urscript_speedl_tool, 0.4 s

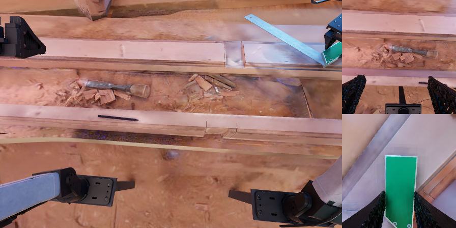R 468 416 357, 23 97 2, 56 -11 -82, 41. L -322 261 254, 6 89 45, 100 -2 -8, 94. Camera 569, -4 93 37, 100 4 0

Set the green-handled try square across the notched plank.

speedl(in_tool([-0.056, -0.014, -0.012, -0.17, 0.07, 0.68]), a=5) # right
rq_move(255) # right
speedl(in_tool([0.000, 0.000, 0.000, 0.00, 0.00, 0.00]), a=5) # left
rq_move(0) # left
